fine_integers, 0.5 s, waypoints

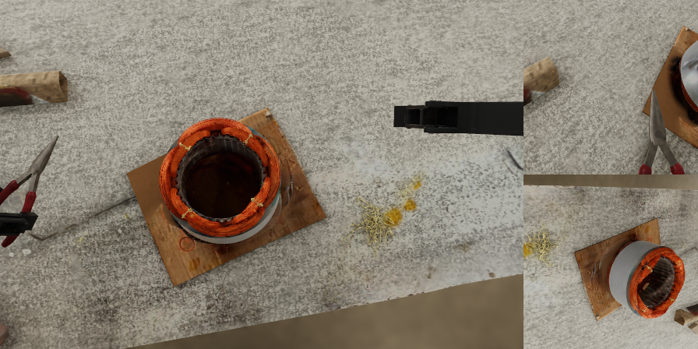R 372 -128 279, 32 56 -76, -10 82 56, 5. L 354 279 130, 10 -40 -91, -61 -75 26, 51. Camera 215 13 777, 23 -2 -97, -8 -100 0
37218,-12816,27858,-37,26659,8411,497,35394,27918,12959,26231,-8728,3173,5134

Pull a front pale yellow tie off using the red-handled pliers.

36306,-8745,28357,-5544,25629,8424,380,34961,23045,19089,24914,-1056,1871,2962
